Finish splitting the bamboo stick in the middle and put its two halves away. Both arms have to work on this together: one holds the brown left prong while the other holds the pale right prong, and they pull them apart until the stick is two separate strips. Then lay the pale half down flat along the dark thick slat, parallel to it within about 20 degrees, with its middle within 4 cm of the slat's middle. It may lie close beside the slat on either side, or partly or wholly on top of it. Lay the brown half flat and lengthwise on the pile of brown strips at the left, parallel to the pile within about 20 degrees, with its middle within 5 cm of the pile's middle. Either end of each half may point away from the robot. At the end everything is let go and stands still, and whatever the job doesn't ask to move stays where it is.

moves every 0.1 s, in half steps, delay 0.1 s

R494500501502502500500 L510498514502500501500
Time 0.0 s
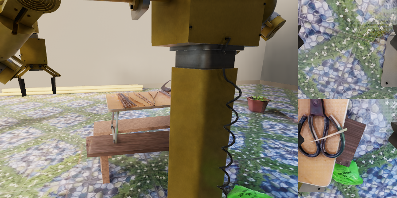C513 R581539556496600499587504549091e632488542 L387539421499600500587501549091e370492380

R486498501 L524494533507504502500
R472498503505506503500 L544488563514508505500e502476533
R461498507507510502500e491484506 L562484586518508506500e505468546
R447500509511512502500e479482505 L567480599521510509500
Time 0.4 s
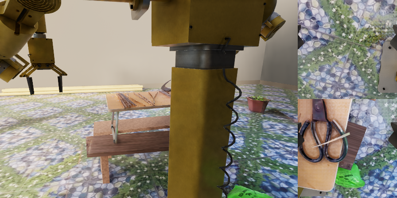C513 R577540557496600502589503546091e629489541 L393538429496600505587501549091e371490386

R439498513515514503500 L574478610523512509500
R427500512515516503500 L585476615523512509500
R419502513515518503500 L585476613523512509500e548476579
R414500510515516504500e436494489 L587476613523514509500e548476573
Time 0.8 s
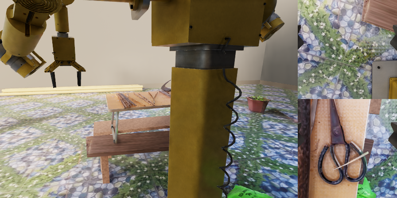C513 R565541561496599514594499535091e621488541 L406534450489597520589501545091e379486401

R416500510515516504500e438492488 L580476610523512511500
R418500511515518503500 L588480608523512509500
R418502510515518503500 L591484605523512509500
R416502508515516503500 L593490605525510508500
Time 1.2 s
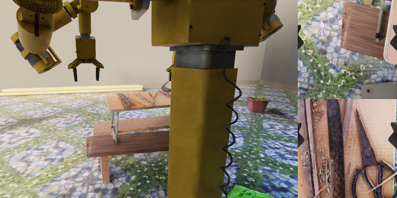C513 R548542565497596527598497521091e607487537 L420529473483591537592501540091e390483414

R417502508515516503500 L597494602525510508500
R417500508515518504500 L598498600525512508500e574516536
R417502508515518504500 L598498600525512508500e575518531
R421502507515516503500 L601504595522510507500
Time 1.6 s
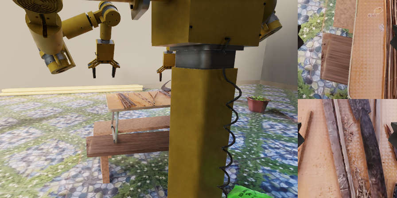C513 R532543569500592539600497506091e592487530 L437527496479581554593501536091e403483422

R427502503513514501500 L600500597524510506500
R438500500511512502500 L594498590522510507500
R449500500509510502500 L586500582520510507500
R465500498504508501500 L566498558515508504500
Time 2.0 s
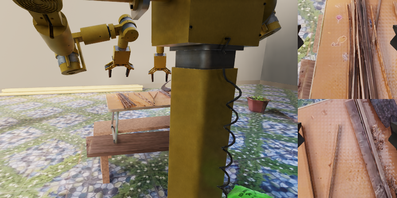C513 R519544572503587549600498496091e580484522 L453528516477569568595500532091e416484427

R479498497 L547498534509506504500
R489498497 L528498516504504501500
R497498497 L519500504
L515498501
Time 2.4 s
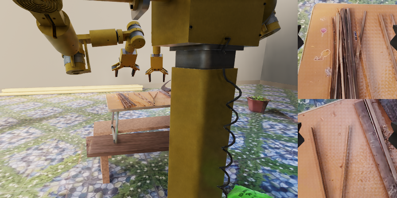C513 R515544572505587550600498493091e575482519 L460528523477565573595501530091e422484429

L515498501
L513498501
L508500500
L504500499
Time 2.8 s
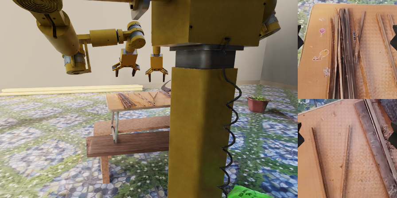C513 R515544572505587550600499493091e575482519 L460528523477565573596500530091e422484429

hold
hold
hold
hold
R499508494502504500460
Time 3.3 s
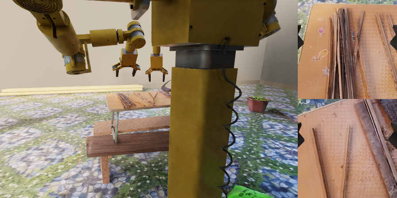C513 R515544572504586550600499493091e575482519 L461527523478565573596500529091e422484429

R495518489502506500460
R493538479500508500463
R494554475500512500483
R494560475498510500500
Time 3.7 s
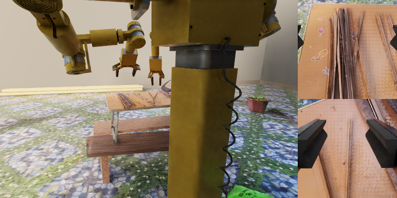C513 R514549569507586550599500487044e573483516 L461527523478565573596500529091e422484429

R494560477498506499500
R499546488
R498534492
R501520498
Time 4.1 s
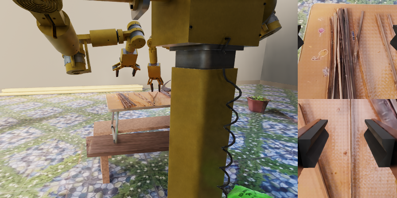C513 R514560566510586549598499483043e571486512 L461527523478565573596500529091e422484429

R501510498
R500504500500500500460
R500502500500500500460
R500500500500500500470
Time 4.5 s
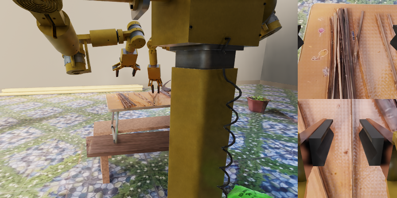C513 R513562566510587549598499483021e571487511 L461527523478565573596500529091e422484429

R500500500500500500490
hold
hold
hold
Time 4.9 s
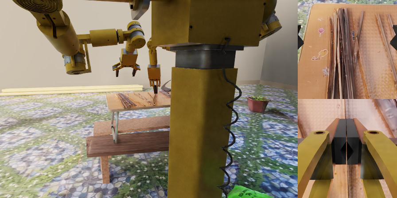C513 R514562566510587549598499483001e571487511 L461527523478565573596500529091e422484429

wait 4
R500490500 L511504503502500501460
R500482500 L521508509505500503460
R486464493500498502500 L543520516509502504460
R476452485500496502500 L559526523513504503466
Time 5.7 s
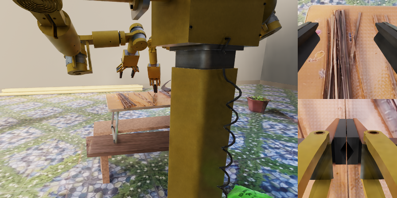C513 R513559566509586550598499483001e570485511 L464528525477562575596500529054e425485429

R449450469500492502500 L567536523513504503483
R431454455500490500500 L566538527511502503493
R423458447500488500500 L557534523507502504500
R421462445500488502500 L546528520
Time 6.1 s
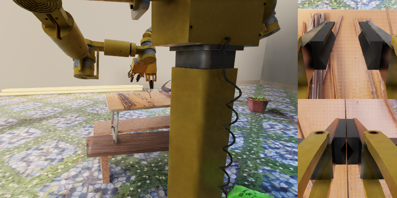C513 R504550559507587550599499488001e564478506 L476535531477554581596500527028e435489428

R441472459500492500500 L530520513
R462480472500494500500 L518512508
R482488486 L507506502
R493496496 Le497492505
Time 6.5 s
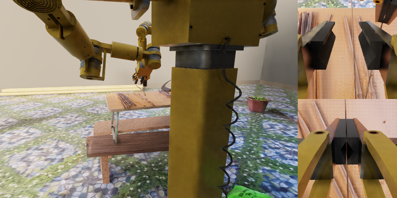C513 R493546552504586550600499493001e557468498 L482538534477553581596501527028e442489428

Le495490505
L499496502
hold
hold
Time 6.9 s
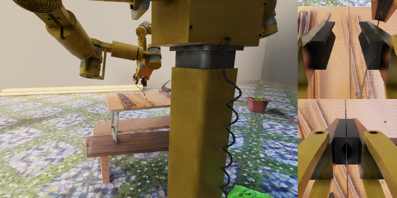C513 R493545552504586550600499493001e556468498 L483538533477553581596501526028e442488429

hold
L499506506
L499512513
L495524524
L495532530
L495526524
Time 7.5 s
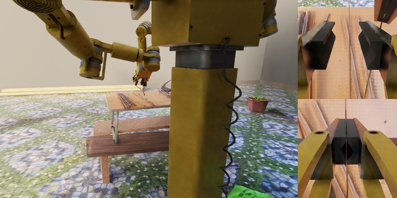C513 R493545552504586550600499493001e556468498 L481542537477553582596500527028e443488428

L498518517
L500508508502498500472
L498502500502498500472
L502502500500500500484e499492504
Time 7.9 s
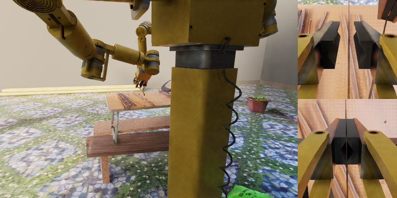C513 R493545552504586550600499493001e556468498 L481545540477553582596500527008e445489428

Le497490505
hold
hold
hold
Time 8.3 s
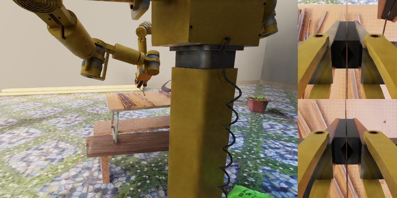C513 R493546552504586550600499494001e556468498 L481545540477553582596500527001e445488428

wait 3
R502500501 L500500498
R505500503 L497500497
R505500505 L493500496
R511500510 L490500494
R520502516 L485500489
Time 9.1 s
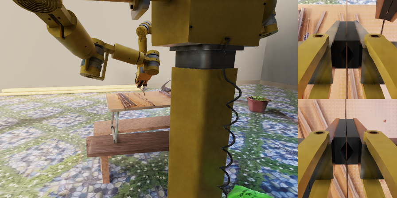C513 R493545552504587550600499494001e557470499 L481545540477553582596500527001e444488428

R528502524 L482500486
R543508535500494500500 L466504486
R557512542500488500500 L452506487500496500500
R577524555501480498500 L431508496500490500500e465498500
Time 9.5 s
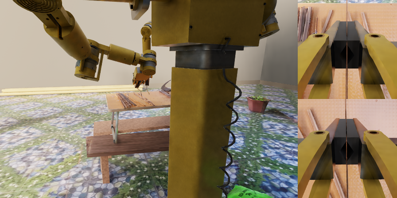C513 R499545557501586550600501498001e564477507 L477545537477553582596500527001e439489428

R582528558501472498500 L423510504500486502500e469496501
R584530558502474500500 L422508511502486501500
R579528555502476500500 L431510513502488501500
R561520541500484498500 L449508510500490502500
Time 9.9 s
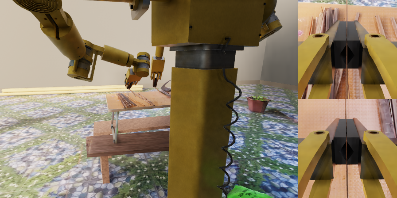C513 R513549566491586550598500517001e584490522 L462547538470552580593500536001e433489428

R544514528500492498500 L468504506500494500500
R519506512 L486502503
R512504505 L494502501
hold
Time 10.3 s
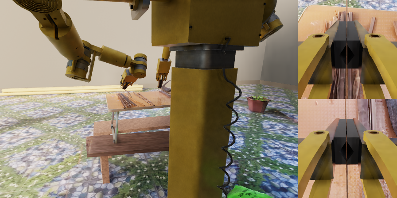C513 R520552571489586549597499523001e594493528 L456548539466551579592500539001e431490428

hold
hold
R502508500 L500508498
R500516500 L497514497
R502528500 L495528495
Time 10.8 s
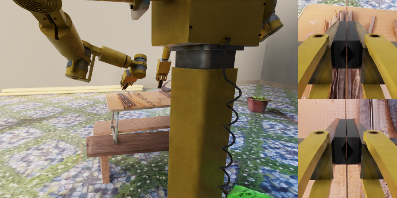C513 R520553571488587549597500524001e594493527 L456549539467552579592500539001e431490427

R501538498 L494538493
R503538497 L494538491
R503532497 L494532493
R502520500 L497520497
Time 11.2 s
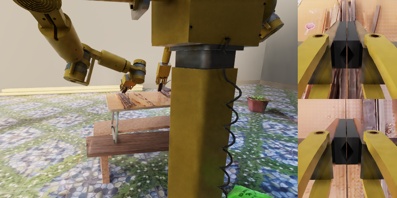C513 R520559571488587549597500524001e596496526 L455555538467551579592500539001e431493426

R502512500 L498510499
R502504500
hold
hold
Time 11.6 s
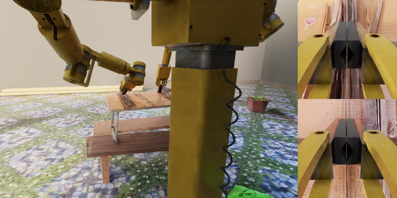C513 R520561571488587549597500524001e596497526 L455557537466552579592500539001e432494425

hold
R500500500500500500514 L502500500500500500514
R500500500500500500509 L500500500500500500507
R500502500500500500506 L500500500500500500505
hold
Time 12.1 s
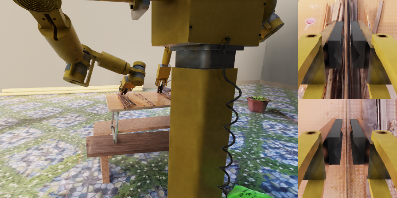C513 R520561571488587549597500524009e596497526 L455557537466552579592500539007e432494425

hold
hold
hold
R500490498 L500492500
R500480498 L502482500
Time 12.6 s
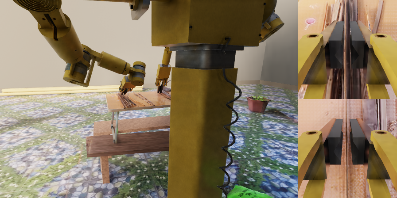C513 R520561571488587549597500524008e596497526 L455557537467552579592500539007e431494425

R499450496 L503452497
R501426494 L502424493
R500406492502500501540 L504408491502500500540
R499400488502500501540 L505402488502500500540
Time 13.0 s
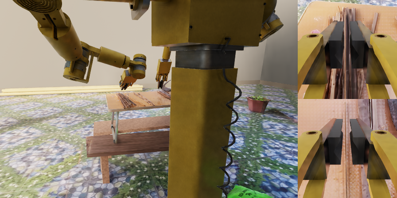C513 R521550569489587549597499523014e594493528 L455546536466552579592500539012e429490427

R496422491500498502540 L506424490500500500540
R496448493500498502522 L505448495500500500523
R500476498500500500510 L502476500502500500511
R498492500 L502494500
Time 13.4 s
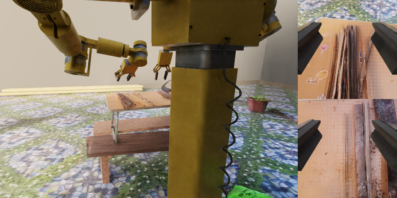C513 R521537568488586549597499524058e591486530 L455533534466551579592501540057e427485430

hold
hold
hold
hold
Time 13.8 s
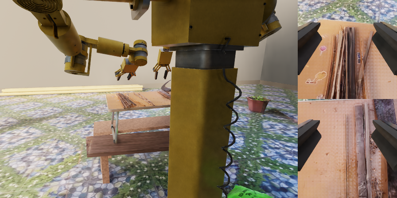C513 R521536568488586549597499524059e591486530 L456532534466551579592500539058e427484430

hold
hold
hold
hold
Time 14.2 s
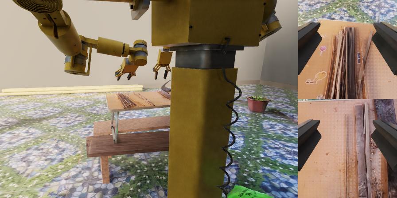C513 R521536568488586549597499524059e591486530 L456532534466551579592500539058e427484430

hold
hold
hold
hold
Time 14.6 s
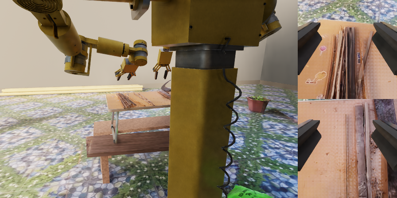C513 R521536568488586549597499524059e591486530 L456532534466551579592500539058e427484430

hold
hold
hold
hold
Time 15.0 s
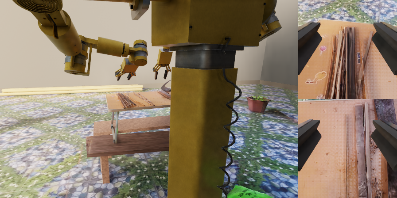C513 R521536568488586549597499524059e591486530 L456532534466551579592500539058e427484430

done
